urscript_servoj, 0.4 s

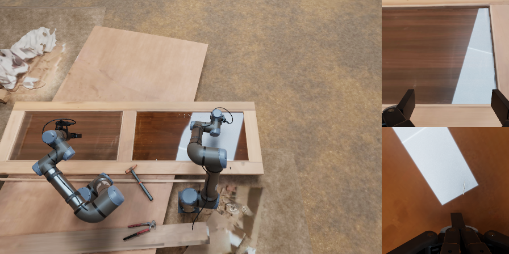R joints -97 -114 -103 -53 90 39, 564 -566 37, 0 0 -100, -73 -68 0, 1. L joints -45 -53 -112 -85 71 41, 367 419 392, 46 0 -89, -1 -100 0, 87. Camera -373 -358 1977, 45 -1 -89, 0 -100 1
servoj([-1.6986, -1.9898, -1.7958, -0.9220, 1.5731, 0.6756]) # right
rq_move(253) # right
servoj([-0.7888, -0.9267, -1.9513, -1.4830, 1.2457, 0.7135]) # left
rq_move(1) # left

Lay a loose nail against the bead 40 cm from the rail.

servoj([-1.4570, -1.7921, -2.0244, -0.8988, 1.5727, 0.6309]) # right
rq_move(255) # right
